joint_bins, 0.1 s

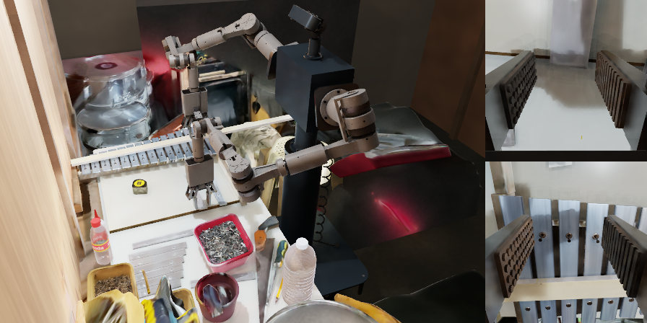R joints -37 61 54 -118 75 114 -8, 328 -250 162, -1 -1 -100, 100 -1 -1, 49. L joints 13 95 -20 -74 -72 88 -3, 397 48 41, 0 0 -100, -100 -10 0, 43. Camera 693 1300 1103, -28 -78 -56, -94 34 0

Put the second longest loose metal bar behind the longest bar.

128 128 128 128 128 128 128 159 129 123 123 128 128 131 105 142
